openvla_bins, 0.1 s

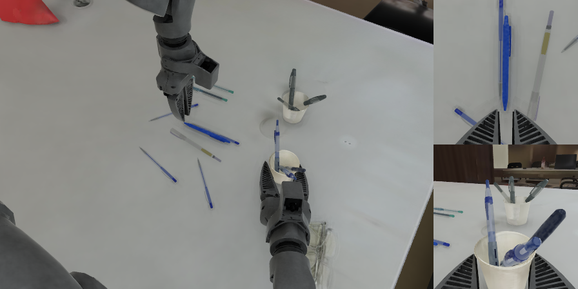R 153 58 945, 8 -58 81, 100 7 -5, 67. L -85 -78 1027, 0 59 81, -47 72 -52, 16. Camera 825, 0 -59 -81

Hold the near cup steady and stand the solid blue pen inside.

128 128 128 128 128 128 140 128 130 131 128 128 128 33
